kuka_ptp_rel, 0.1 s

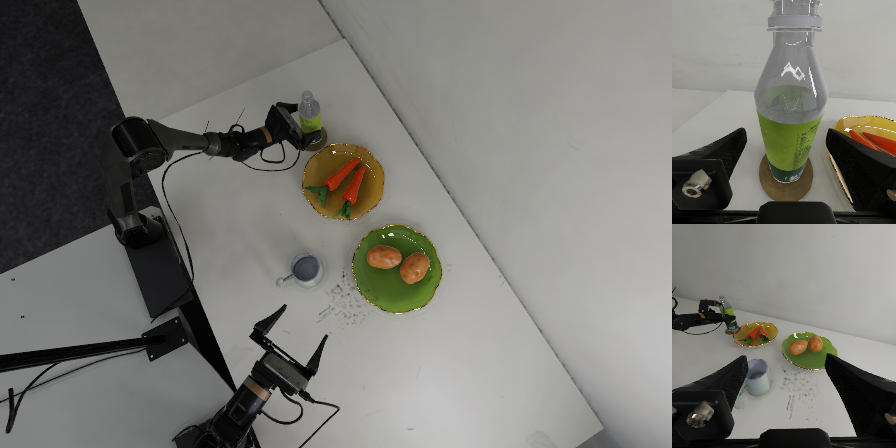R joints 26 59 -24 1 -16 -2, 297 -146 245, 86 43 -25, 45 -89 2, 99. L joints 8 121 -62 3 -37 -4, 551 367 104, 95 12 -30, 12 -99 0, 99. Camera 370 -158 955, 12 23 -96, 88 -47 0

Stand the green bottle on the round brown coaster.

R: GRIP(99.5)
L: PTP_REL {A1 0.02, A2 -3.36, A3 3.55, A4 0.03, A5 -0.20, A6 -0.02}
L: GRIP(99.6)
